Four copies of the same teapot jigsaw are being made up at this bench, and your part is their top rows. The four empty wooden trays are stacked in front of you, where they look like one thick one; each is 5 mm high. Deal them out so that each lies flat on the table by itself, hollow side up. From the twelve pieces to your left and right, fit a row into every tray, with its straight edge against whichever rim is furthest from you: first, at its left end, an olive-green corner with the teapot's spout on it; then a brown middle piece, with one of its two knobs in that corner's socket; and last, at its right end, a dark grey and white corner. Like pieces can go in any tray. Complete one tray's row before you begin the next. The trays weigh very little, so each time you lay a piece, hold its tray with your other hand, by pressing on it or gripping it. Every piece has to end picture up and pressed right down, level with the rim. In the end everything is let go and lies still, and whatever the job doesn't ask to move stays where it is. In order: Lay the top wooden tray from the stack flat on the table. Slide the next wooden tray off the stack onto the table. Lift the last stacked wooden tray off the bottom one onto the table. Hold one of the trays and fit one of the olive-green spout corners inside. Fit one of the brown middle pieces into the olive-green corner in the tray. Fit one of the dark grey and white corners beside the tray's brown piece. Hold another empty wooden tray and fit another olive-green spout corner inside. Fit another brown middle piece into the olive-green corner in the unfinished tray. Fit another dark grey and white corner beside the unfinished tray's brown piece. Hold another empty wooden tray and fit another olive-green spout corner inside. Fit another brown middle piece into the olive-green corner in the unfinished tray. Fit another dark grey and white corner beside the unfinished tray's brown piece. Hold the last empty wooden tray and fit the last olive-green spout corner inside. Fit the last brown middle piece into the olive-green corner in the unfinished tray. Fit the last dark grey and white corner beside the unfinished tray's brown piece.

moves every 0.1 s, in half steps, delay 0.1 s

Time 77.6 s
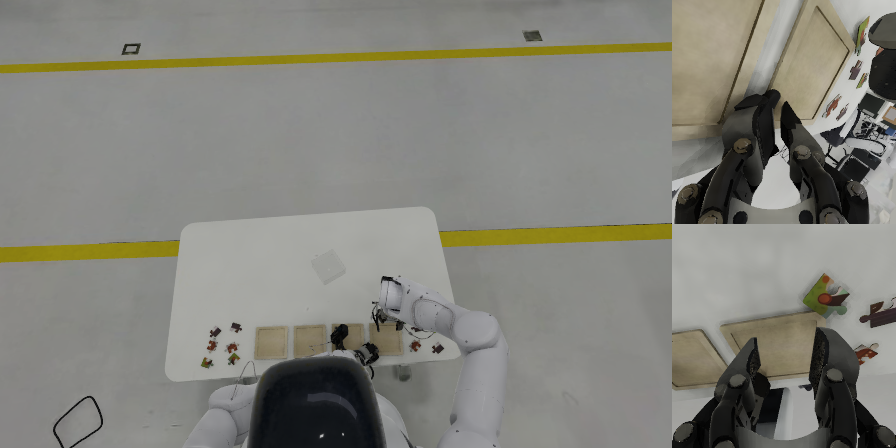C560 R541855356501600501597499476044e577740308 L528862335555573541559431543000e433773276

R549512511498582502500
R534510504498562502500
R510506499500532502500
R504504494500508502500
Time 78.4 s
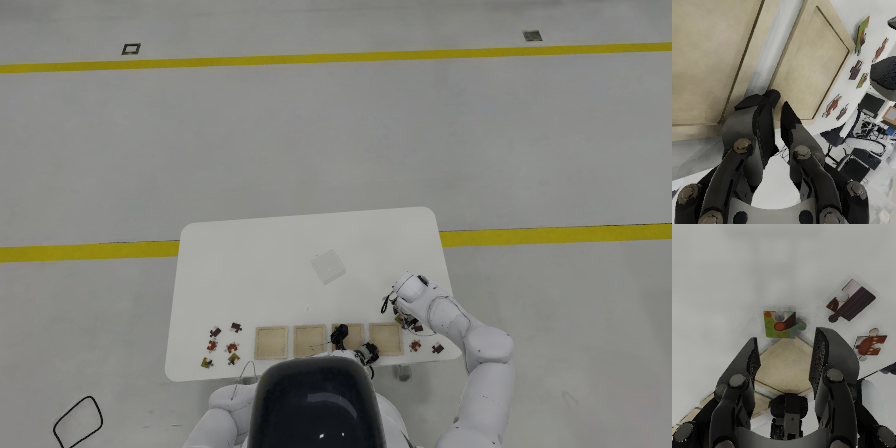C560 R551856359500600501570501429044e582747302 L528862335555573541559431543000e433773276

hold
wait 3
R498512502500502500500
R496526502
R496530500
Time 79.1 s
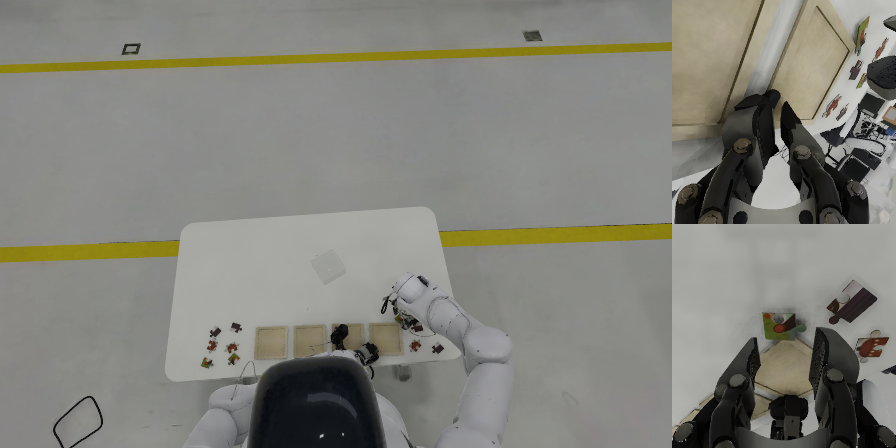C560 R550858359499600501570501428044e581748302 L528862335555573541559431543000e434773276

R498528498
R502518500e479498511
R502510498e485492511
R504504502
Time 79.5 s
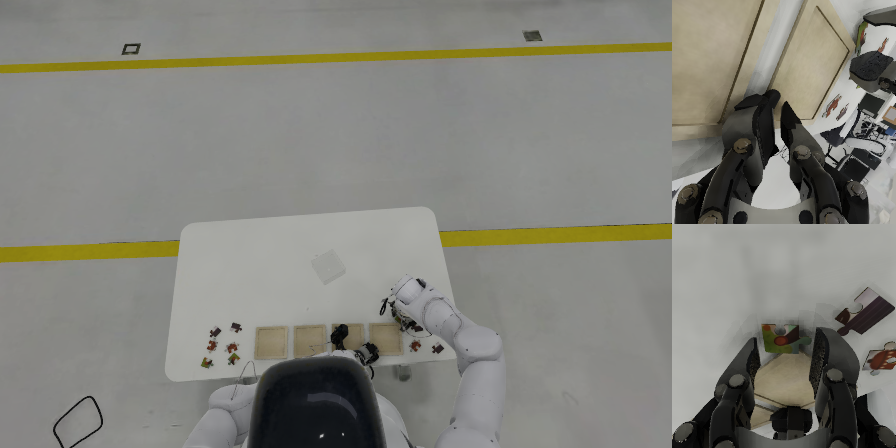C560 R550862359498600500569501428045e577750303 L528862335555573541559431543000e434773276

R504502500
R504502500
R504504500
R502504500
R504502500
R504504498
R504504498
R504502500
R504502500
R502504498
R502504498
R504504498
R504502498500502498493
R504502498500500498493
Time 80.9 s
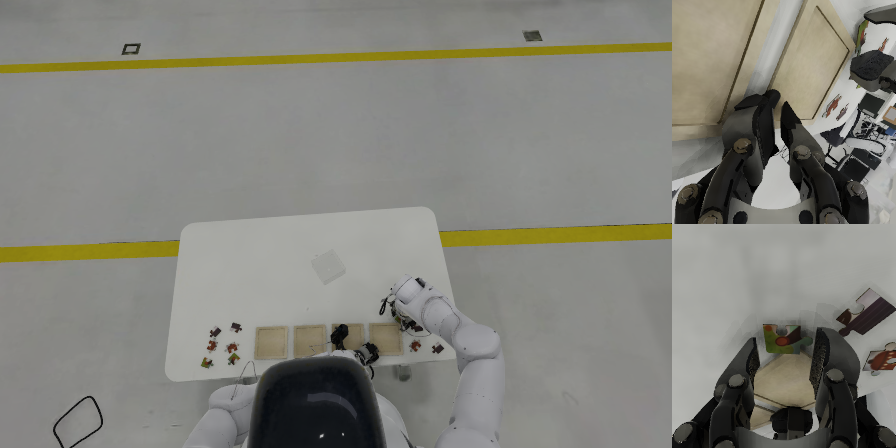C560 R550862359499600500569501428044e577749304 L528862335555573541559431543000e434773276

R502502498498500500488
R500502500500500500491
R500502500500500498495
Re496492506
